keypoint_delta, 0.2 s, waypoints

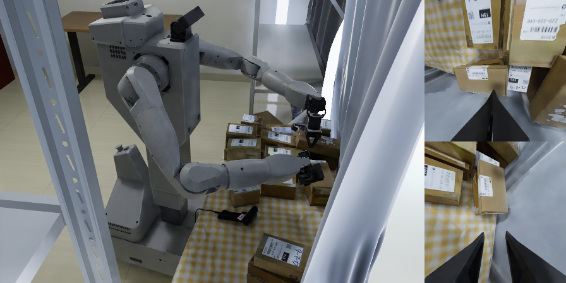R 443 999 1175, 48 72 50, 86 -49 -12, 37. L 479 993 1412, -4 97 -23, 15 23 96, 0. Base. Camera 1225, 0 56 83, 100 0 0

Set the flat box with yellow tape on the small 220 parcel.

L500500500500500500500500500 B494508510
